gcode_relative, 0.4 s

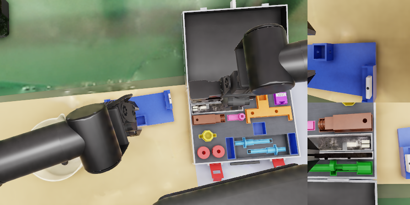R 282 -187 87, 1 0 -100, 99 -16 1, 3. L 279 85 78, -2 -26 -97, 100 -7 0, 52. Camera 190 50 904, 15 -3 -99, -22 -98 0

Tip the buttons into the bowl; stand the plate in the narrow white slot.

T1 G91 G1 X-0.2 Y0.3 Z-16.9 A0.0 B0.0 C0.0 S0.0
T2 G91 G1 X0.0 Y0.0 Z0.0 A0.0 B0.0 C0.0 S51.2
